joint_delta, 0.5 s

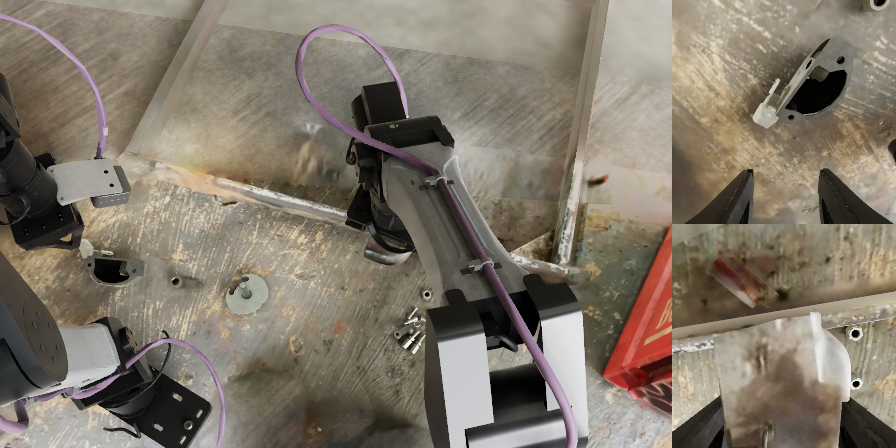R joints 41 122 97 -60 6 36, 336 38 89, 14 -2 -99, 8 -100 3, 52. L joints 54 75 53 -68 0 87, 116 391 127, -2 -1 -100, -54 -84 2, 32. Camera 23 -50 796, 36 21 -91, 49 -87 0

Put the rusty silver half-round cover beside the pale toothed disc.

R615393383530528638460 L500500500500500500501
